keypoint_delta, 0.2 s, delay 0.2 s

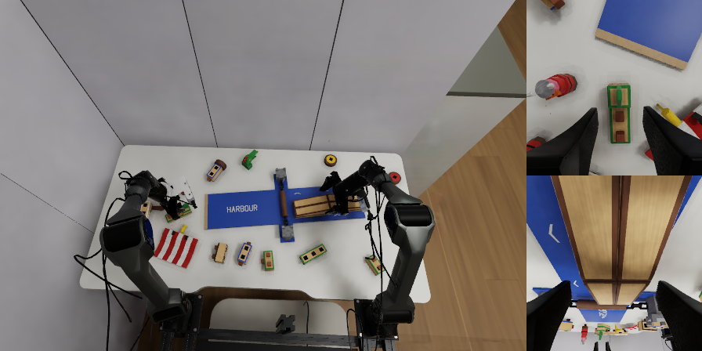R 230 1027 460, -50 87 -6, 12 0 -99, 88. L -307 1005 439, 23 97 12, 45 0 -89, 45. Camera 1089, 0 88 48, 100 0 0

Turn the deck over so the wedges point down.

R482529497499500503502501495 L500500500502500496498500504
